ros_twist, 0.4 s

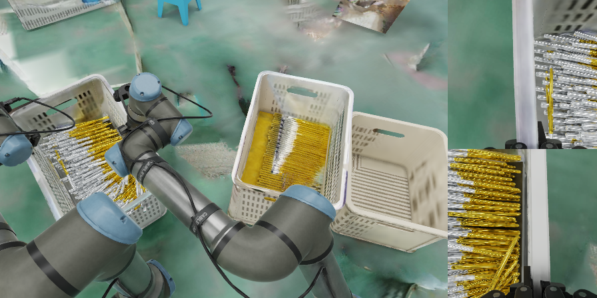R 572 357 282, 19 33 -92, 71 -69 -10, 9. L 440 675 274, 20 15 -97, 72 -69 4, 9. Camera -2 -7 1143, 54 6 -84, 16 -99 3

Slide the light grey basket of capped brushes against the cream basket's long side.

right_twist: {linear: {x: 0.004, y: -0.044, z: 0.000}, angular: {x: 0.00, y: -0.01, z: -0.14}}
right_gripper: {position: 0.000}
left_twist: {linear: {x: 0.049, y: -0.030, z: 0.000}, angular: {x: -0.01, y: -0.01, z: -0.15}}
left_gripper: {position: 0.000}
